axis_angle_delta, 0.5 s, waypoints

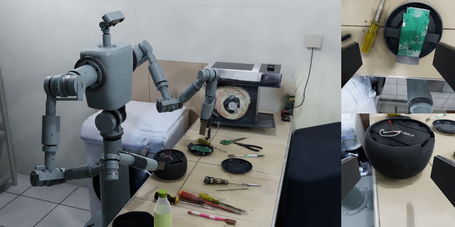R 356 -282 106, 20 86 -47, 97 -23 0, 88. L 473 140 124, -15 5 -99, 2 -100 -5, 88. Camera 940 -1679 892, -32 88 -34, 94 34 0

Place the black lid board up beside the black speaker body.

right position: 0.1 0.0 0.0; rotation: -0.32 -0.42 0.85 0.1
left position: -2.3 -2.4 -3.0; rotation: -0.37 0.49 -0.79 8.1
